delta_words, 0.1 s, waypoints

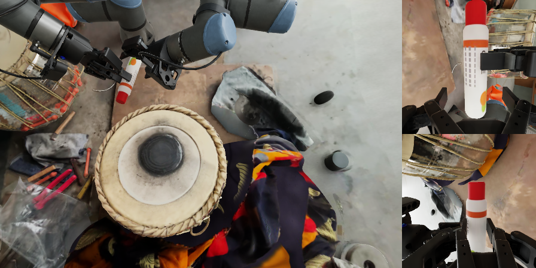R -216 508 356, 66 74 -13, -72 67 15, 33. L -196 518 405, -80 57 16, -56 -82 11, 86. Camera 755, 1 94 35, 100 -1 0

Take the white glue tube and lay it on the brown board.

R right 0 tipaway 0 close 33 L left 1 tipaway 0 close 39
